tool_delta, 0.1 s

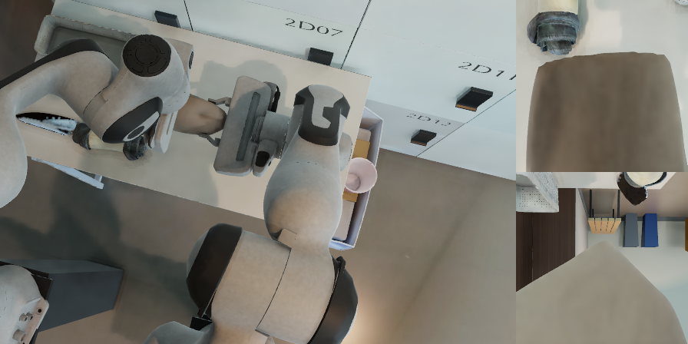R -99 1131 288, -97 0 25, -25 0 -97, 49. L -163 1089 301, 0 100 0, 24 0 97, 76. Camera 1346, 0 99 16, 100 0 0

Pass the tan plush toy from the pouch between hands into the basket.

R500500500500500500495 L498506512501500500501
